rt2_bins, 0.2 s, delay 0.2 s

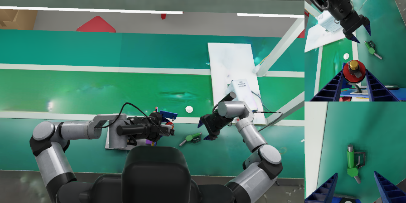R 367 -293 77, -10 24 -97, -92 -39 0, 69. L 327 -88 302, 26 -73 -63, -90 6 -44, 41. Camera 30 -11 1227, 41 0 -91, 3 -100 1

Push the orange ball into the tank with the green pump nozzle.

0 127 131 116 128 127 128 107 128 128 128 128 128 128 255
